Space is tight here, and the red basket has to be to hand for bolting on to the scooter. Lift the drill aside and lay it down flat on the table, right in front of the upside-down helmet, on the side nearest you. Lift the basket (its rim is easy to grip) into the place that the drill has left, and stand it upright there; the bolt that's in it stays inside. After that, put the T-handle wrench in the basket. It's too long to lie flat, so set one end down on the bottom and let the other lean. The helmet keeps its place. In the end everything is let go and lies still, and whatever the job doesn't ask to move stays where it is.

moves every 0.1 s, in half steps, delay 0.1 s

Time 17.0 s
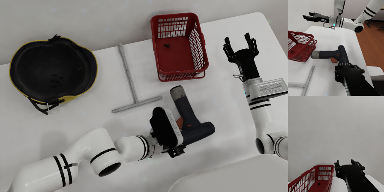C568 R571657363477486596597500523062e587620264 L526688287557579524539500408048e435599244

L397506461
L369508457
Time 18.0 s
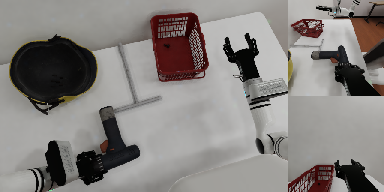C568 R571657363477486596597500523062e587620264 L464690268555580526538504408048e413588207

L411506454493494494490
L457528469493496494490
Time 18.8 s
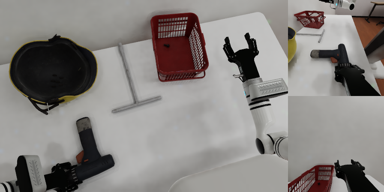C568 R571657363477486596597500523062e587620264 L447701262555579526540502409048e418596209

L508500486497502497515
L508500486497502497513
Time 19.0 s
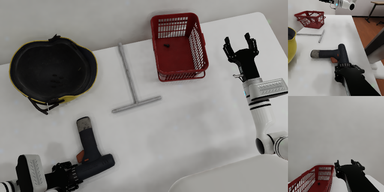C568 R571657363477486596597500523062e587620264 L447701262555579526540502409053e418596209

L509500484
L506502487
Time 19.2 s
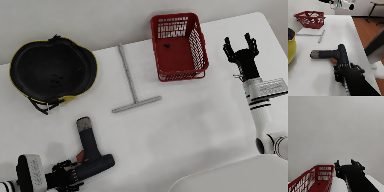C568 R571657363477486596597500523062e587620264 L448701262556579525540501408061e418596209

L503502490
L502500494
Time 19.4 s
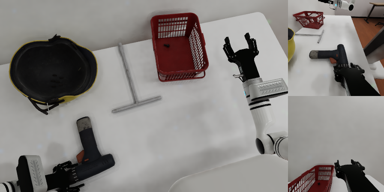C568 R571657363477486596597500523062e587620264 L448701261556579525540501408061e418596209

L501500496
hold
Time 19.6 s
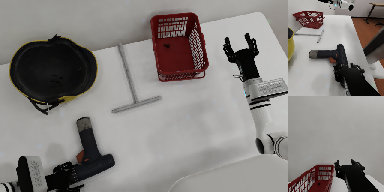C568 R571657363477486596597500523062e588619265 L448701261556579524540500408061e418596208

hold
R500500500492500500500 L493488496
R500500500482500497500 L485478494
R507488506466500497500e623408580 L473464492
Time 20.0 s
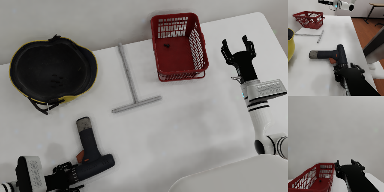C568 R569659362477491597597500523062e594616268 L448699260556579524540500408061e417595208

R512486510452502495500 L467454493
R502492507441502496500 L459426491
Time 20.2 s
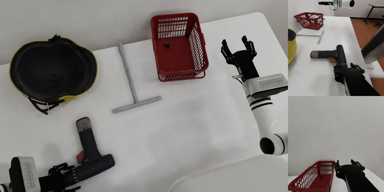C568 R569660362477504597597502523062e605607276 L446696259557579524539499408062e415592206

R496494507435500494500 L456402488
R490496507440500493494 L451394488
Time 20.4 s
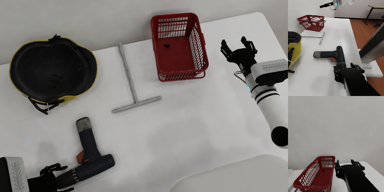C568 R569660361478526594598505522062e613594283 L442688258557579524540499408062e412587204

R486500506441502494494 L454398487
R472506505441500496491 L467426491e489454474
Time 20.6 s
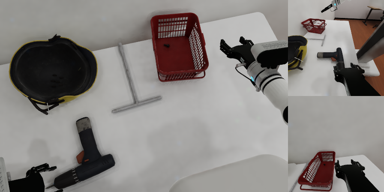C568 R568662361479547586598507520059e616580289 L438677257557579524540499408062e409579200

R467504505441500496494 L477454493e497476482
R459506505441502496490 L491482495
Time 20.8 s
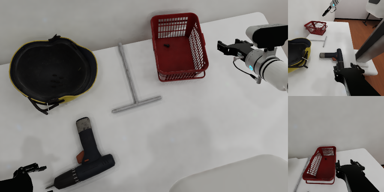C568 R565664361481565573598509518055e612568294 L435670256557579524540500408062e408575198

R456510500443502494492 L494494500
R454496508465500500495
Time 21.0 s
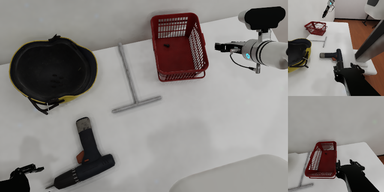C568 R564666360484580558598509516049e603556299 L434669255557579524540500408062e408574197

R454518485464502502492e336442516
R451492511476500504492
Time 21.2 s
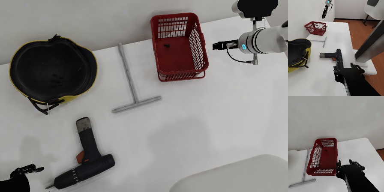C568 R562668360485587547599510512045e590549301 L434669255557579524540500408062e408574197

R441492517475494501495
R437486518481494501500
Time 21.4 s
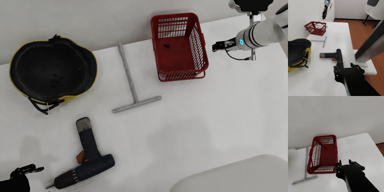C568 R560668361486591539599512509040e573546301 L434669256557579524540500408062e408574197

R451512482478488496500
R471514486480492497500
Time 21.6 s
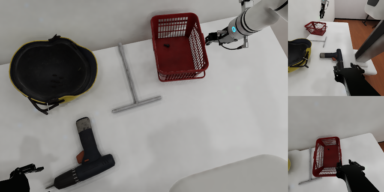C568 R554667362485593533599513509040e560549299 L434669256556579524540500408062e408574197

R490508497490496497500
R497510489
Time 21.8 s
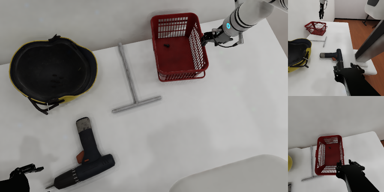C568 R552667362485595528599513510040e557553299 L434669256556579524540500408062e408574197

R502506494
hold
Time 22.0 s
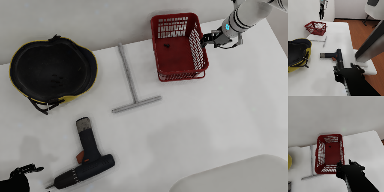C568 R552668361485595527599512511040e557553299 L434669256556579524540500408062e408574197

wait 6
R499514502
R499530504
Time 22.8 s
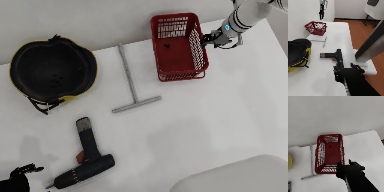C568 R552669362485595527599512511040e557554299 L434669256556579524540500408062e408574197

R496556507
R492572514
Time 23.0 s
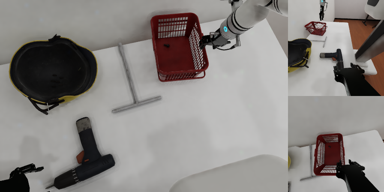C568 R551672363485595527599512511040e558558300 L434669256556579524540500408062e408574197

R494564507498500499483
R498548499498498499483
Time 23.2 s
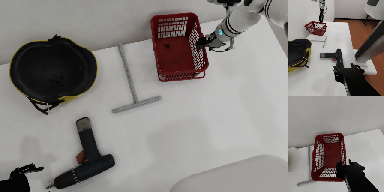C568 R550679365485595527599513510037e559565300 L434669256556579524540500408062e408574197

R500522500498498499467
R502508501500500500475
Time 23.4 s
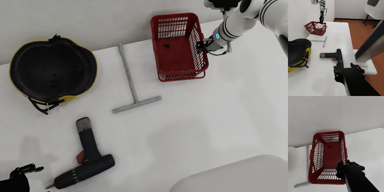C568 R550682365485595526599513511020e560570300 L434669256556579524540500408062e408574197

R502500501500500500487
hold
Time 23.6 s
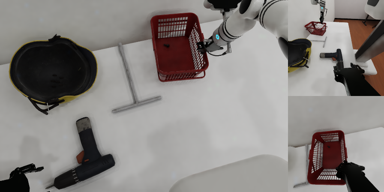C568 R550683365485595526599513511002e560571300 L434669256556579524540500408062e408574197

hold
hold
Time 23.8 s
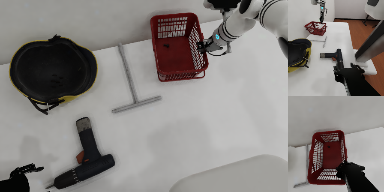C568 R550683365485595526599513511002e560571300 L434669256556579524540500408062e408574197

R502490501
R502480501
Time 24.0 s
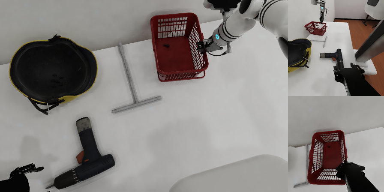C568 R550683364485595526599513511002e560571300 L434669256556579524540500408062e408574197

R497458503
R494438507
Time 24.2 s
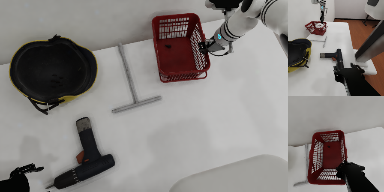C568 R551681363486596525599512511002e560568300 L434669256556579524540500408062e408574197

R493444510
R493458510
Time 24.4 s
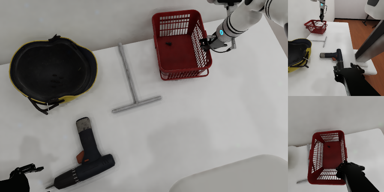C568 R551676364486596525599512511002e559563300 L434669256556579524540500408062e408574197

R493480504
R493490504
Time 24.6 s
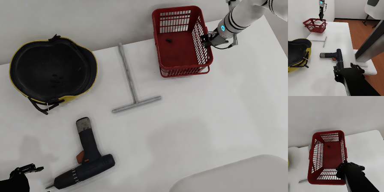C568 R551673364485596526599512511002e558561300 L434669256556579524540500408062e408574197

R495494505
R495494505
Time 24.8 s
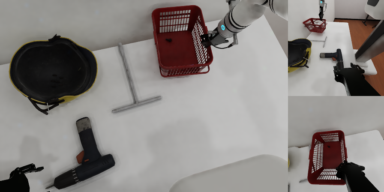C568 R551673364485596526599512511002e558560300 L434669256556579524540500408062e408574197

R495494505
R495496505
R497496503
hold
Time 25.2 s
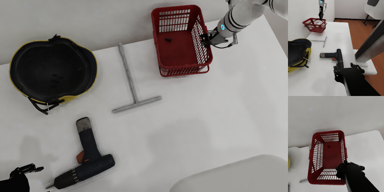C568 R551672364485595526599512511002e558560300 L434669256556579524540500408062e408574197

hold
hold
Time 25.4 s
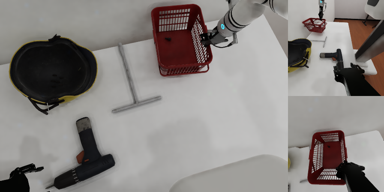C568 R550672364485595526599513511002e558560300 L434669256556579524540500408062e408574197

hold
R497500487500504500499
R495500474500508500499
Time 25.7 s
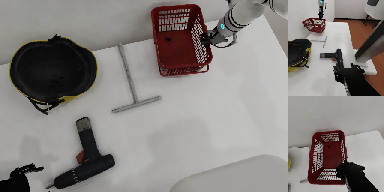C568 R550672364485595526599513510002e558559300 L434669256556579524540500408062e408574197

R487500442500516500499
R483498420502524501499
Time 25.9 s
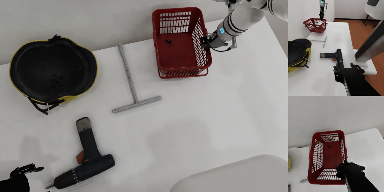C568 R550672360486595527599512506002e555556298 L434669256556579524540500408062e408574197

R476498394500530500499
R476494385502534499499
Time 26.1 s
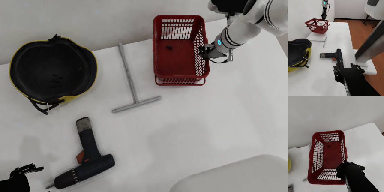C568 R548673350489596527599513497002e552550296 L434669256556579524540500408062e408574197

R476494377502534499499
R482494379501536498499
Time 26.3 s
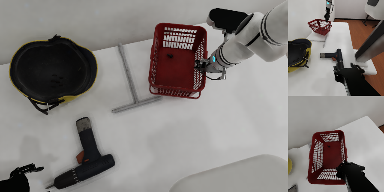C568 R545673337492595529598513485002e551544294 L434669256556579524540500408062e408574197

R489494385501538498499e521490506
R492500381502536499499
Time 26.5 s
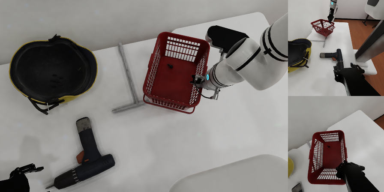C568 R542672324496596529595513471002e554541295 L434669256556579524540500408062e408574197

R483504375501532498499
R484504373501530498499
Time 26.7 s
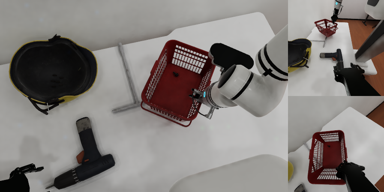C568 R541672311500595530589513457002e553542294 L434669256556579524540500408062e408574197

R486506394501524498499
R489510412499516496499
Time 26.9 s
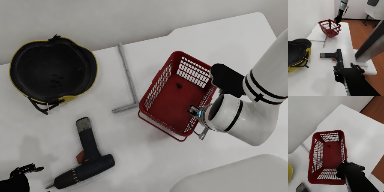C568 R539673299503595530584514447002e547544292 L434669256556579524540500408062e408574197

R495532451501510498499
R499554475
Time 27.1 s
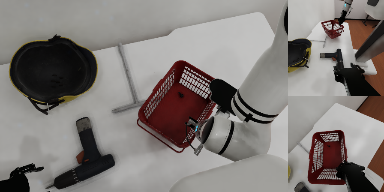C568 R538674292506595529581513442002e543547290 L434669256556579524540500408062e408574197

R504552493
R504540493
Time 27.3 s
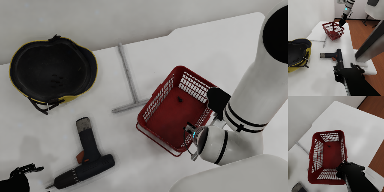C568 R537679290506595530580513442002e540552289 L434669256556579524540500408062e408574197

R501520496
R501508496
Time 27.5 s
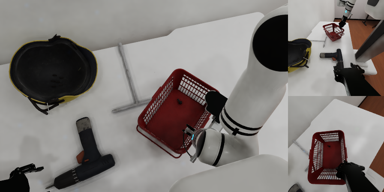C568 R537682290506595530581513442002e540556289 L434669256556579524540500408062e408574197

R501502498501502498527
R502502499501502498527
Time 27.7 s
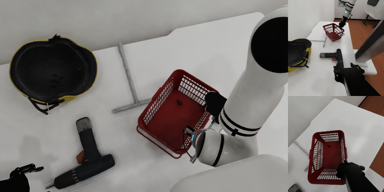C568 R538683290506595530580513442004e540556289 L434669256556579524540500408062e408574197

R501502498498500499521
R501502498498498499505
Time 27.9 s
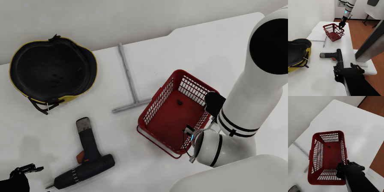C568 R538683290507595530580513442025e539556289 L434669256556579524540500408062e408574197

hold
hold
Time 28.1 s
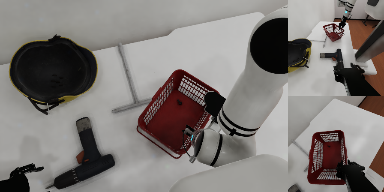C568 R537683290507595529580512442027e540556289 L434669256556579524540500408062e408574197

hold
R499484496 L507502510500494500500
R499470489 L517506521500490500500
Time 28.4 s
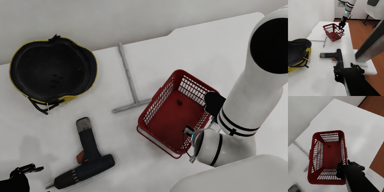C568 R538682290507595529580512442027e540555289 L434669256556579525540500409062e408574197

R499446489 L537512546500480500500
R503430490 L552518567500472500500
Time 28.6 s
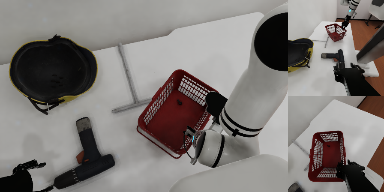C568 R538679288507596529581511442027e540552288 L436669260554579528546500411062e408574197

R530446519501502502508 L573520589500466500491
R558470545501500502508 L580524601500460500491
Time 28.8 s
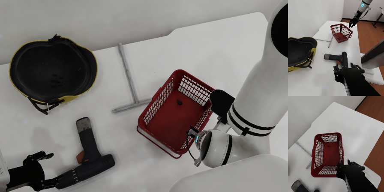C568 R539673287507596529581512442028e542547289 L441671267550580533556499417060e408575197

R591482567502502501514 L587520612504460501489
R602486574499502502510 L576522600501464502494
